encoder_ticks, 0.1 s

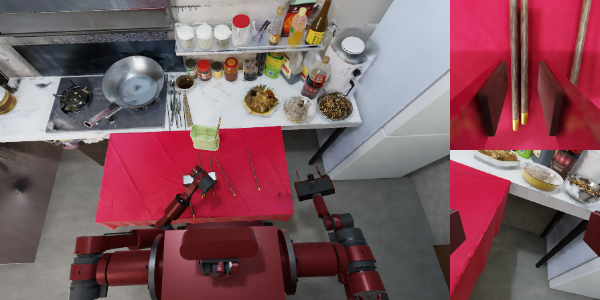R joints 74 -65 -81 -126 18 44 -8, 386 -423 131, 92 0 -40, 13 -95 28, 92. L joints -97 -113 144 -103 15 122 -53, 375 103 36, 11 0 -99, 8 -100 1, 24. Camera 18 -21 1273, 40 0 -92, -4 -100 -2
2893,1308,1127,613,2255,2551,1962,92,946,758,3685,872,2220,3435,1448,24

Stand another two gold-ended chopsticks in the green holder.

2893,1308,1127,613,2255,2551,1962,92,950,763,3689,877,2221,3429,1447,24
